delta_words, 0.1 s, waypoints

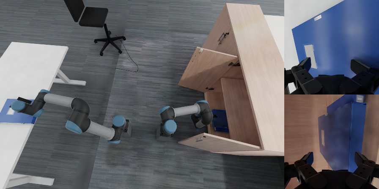R 968 1733 447, 91 40 -10, -40 92 4, 85. L -1075 1116 362, -61 78 14, 76 63 -18, 85. Camera 1855, 0 91 42, 100 0 0

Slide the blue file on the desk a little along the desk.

R left 1 down 1 near 1 open 1 L right 30 up 5 tipaway 0 open 1
